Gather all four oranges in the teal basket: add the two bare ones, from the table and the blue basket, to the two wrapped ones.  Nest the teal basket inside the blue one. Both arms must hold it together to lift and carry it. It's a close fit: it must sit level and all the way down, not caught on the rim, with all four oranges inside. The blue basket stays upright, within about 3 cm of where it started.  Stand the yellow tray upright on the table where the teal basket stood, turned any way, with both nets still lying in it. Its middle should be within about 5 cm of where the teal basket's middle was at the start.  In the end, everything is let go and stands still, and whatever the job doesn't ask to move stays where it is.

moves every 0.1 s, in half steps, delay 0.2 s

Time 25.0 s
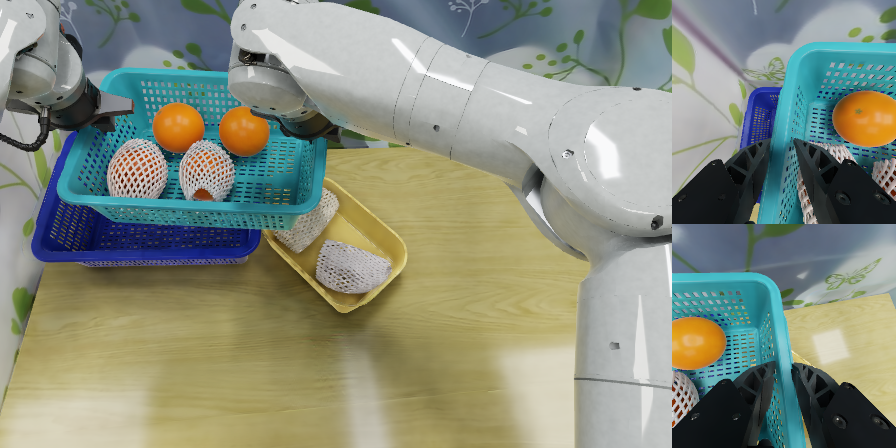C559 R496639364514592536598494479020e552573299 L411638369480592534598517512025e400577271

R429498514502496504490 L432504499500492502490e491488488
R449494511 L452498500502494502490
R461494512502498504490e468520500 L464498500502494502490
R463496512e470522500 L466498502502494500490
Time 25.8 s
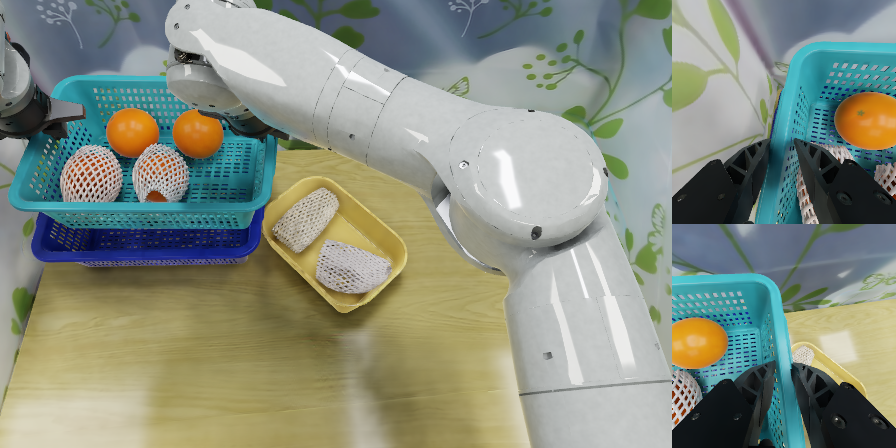C559 R479641367509593537599496484020e538579299 L394641367476592531596518519026e398577269

R484492507 L488494503502498502490
R488492507 L492496504
R488492507502500502490 L494496506
R490494507e494510500 L494496504500498498490e508482502
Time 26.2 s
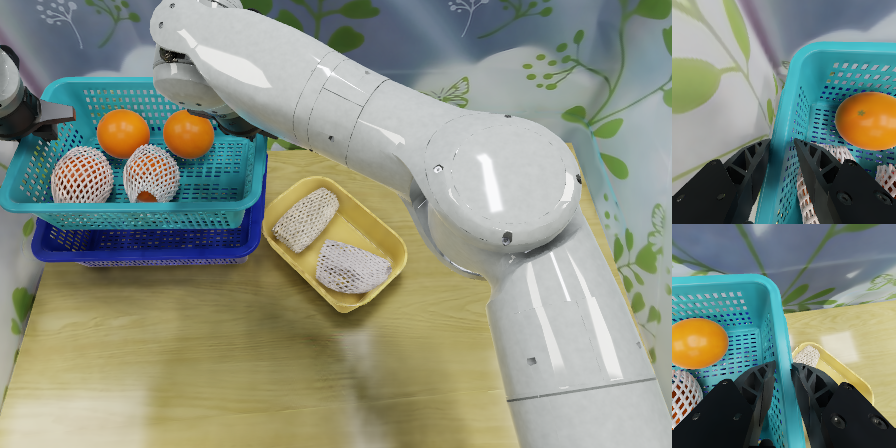C559 R476641367509593537599496485020e534580299 L391641367474591531596520520026e398574269

R490494505e494510500 L494498504e510478503
R490494503502500504490 L494492504502498502490
R494492506 L498492506
R498492504 L502494506
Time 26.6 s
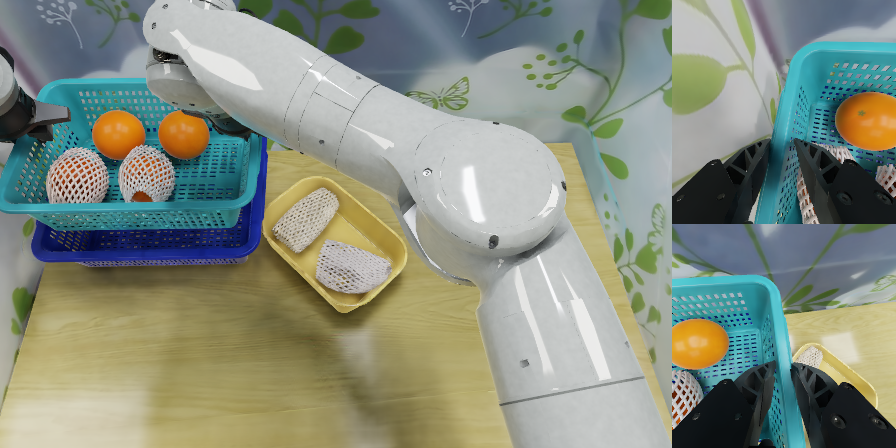C559 R474641368508592538599497486019e532581299 L389641367474592530596520521027e399572269

R498492504 L504494506
R498492504 L504494506
R500492504 L504494506
R500494504 L504494506
R500494504 L504494504
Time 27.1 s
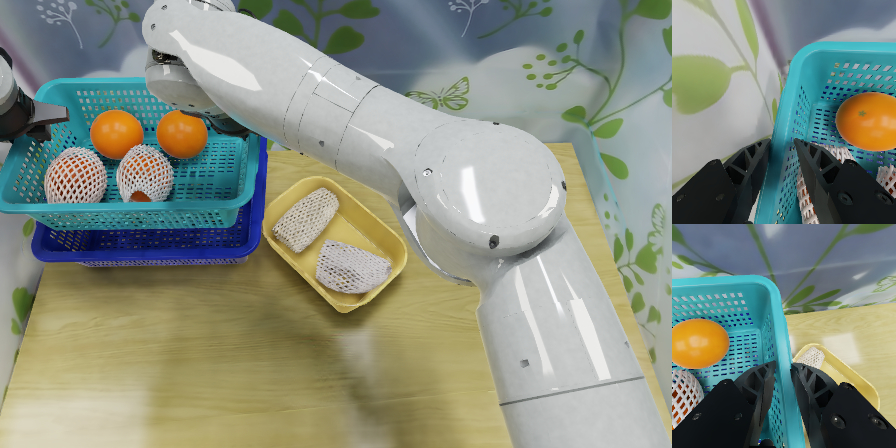C559 R474641368508592538599497486019e532581299 L388641367474591531595520522027e399572269

R500496502 L504496504
L502498502
hold
hold
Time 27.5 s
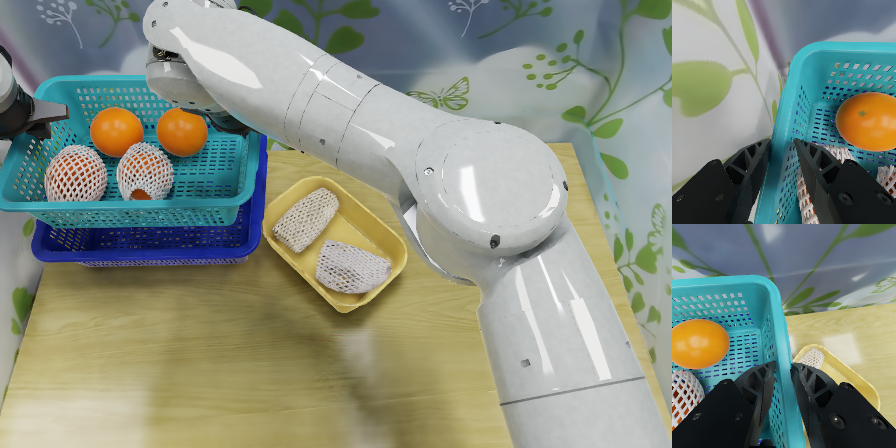C559 R474640368508592538599498485019e533581299 L389640367474591531595520522027e399573269

hold
R500530498 L502530498
R500560496 L500558498502502500490
R500552492 L500550492
R502550494500500498490 L502548492
R502552500 L502552498
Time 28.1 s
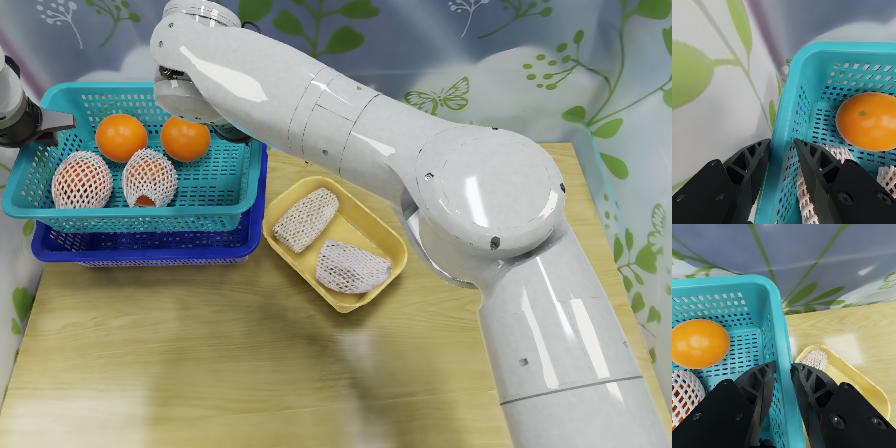C559 R474648368507592539599498485019e533584299 L388648367474591533596520522027e398576269

R502558494 L504558494
R502548496 L502546494500500500490e504502504
R502538498 L502538496e504498504
R500524496 L500520496
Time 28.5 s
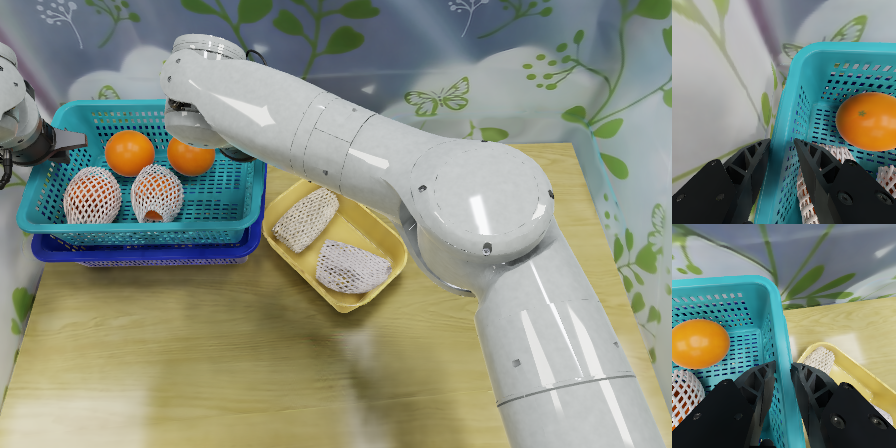C559 R474656368508592540599498485019e533588299 L389657367474591533596519522027e398578270

R500520498 L500516498
R500520498502500498490 L500518500
R500522498 L502520498
R500520498 L502516496
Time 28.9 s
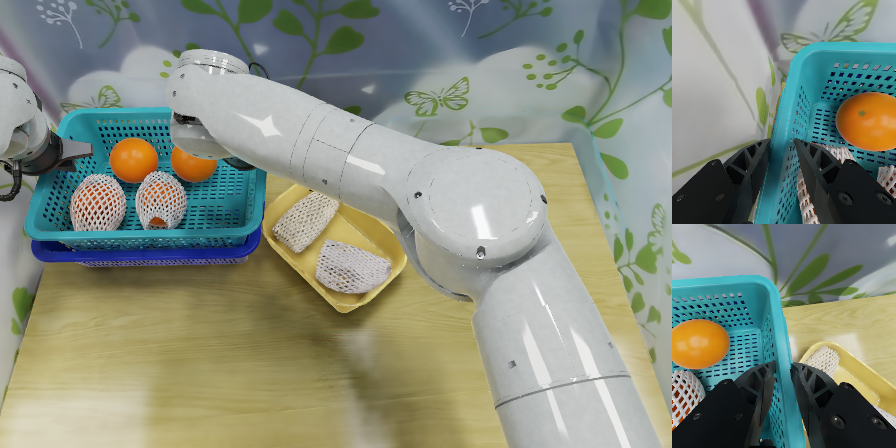C559 R474660368508591540599498485019e533590299 L389661367474590534596520522027e398578270

R500516498 L502514498
R502516498 L502514498e506492504
R502516498 L502514498e506490504
R500514498 L500512498
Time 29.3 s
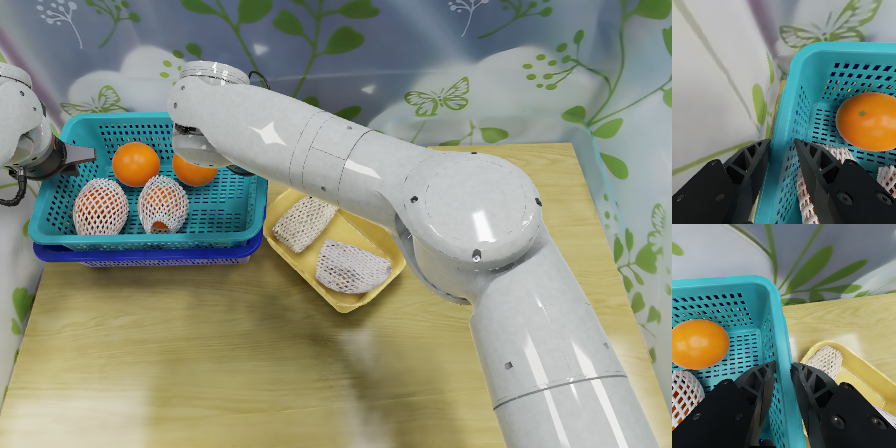C559 R474663368508591540599498485019e533591299 L389664367474590534596520522027e399579271

R500510500 L500508498
R500508498 L500506498
R500506498 L500504498
R500506498 L500504498
